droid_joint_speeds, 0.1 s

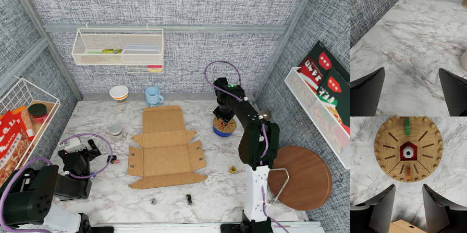R joints 8 129 121 -65 25 53, 490 -286 121, 32 -38 -87, -76 -65 0, 43. L joints 7 91 10 72 -17 -5, 346 399 92, 90 41 -14, 42 -91 4, 85. Camera -76 -17 806, 65 -2 -76, -2 -100 1

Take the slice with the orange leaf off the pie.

[-0.01, 0.00, -0.26, 0.29, 0.00, 0.00, 0.70, 0.00, 0.00, 0.00, 0.00, 0.00, 0.00, 0.00]
